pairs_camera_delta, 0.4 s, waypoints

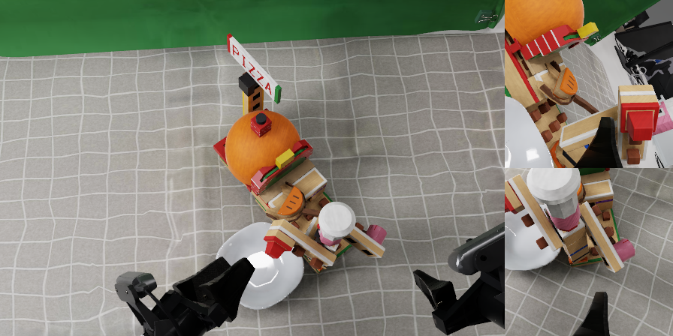R 231 113 688, -35 -23 91, 87 -43 23, 72. L -28 129 758, 62 -66 43, 47 -12 -87, 58. Camera 929, 0 -38 -92

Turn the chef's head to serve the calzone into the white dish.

R: position x=-20 y=-15 z=-36 rotation rx=-5.2 ry=+5.9 rz=+7.6 grip=+1 | L: position x=-70 y=-3 z=+7 rotation rx=+0.4 ry=-19.0 rz=-0.8 grip=+1
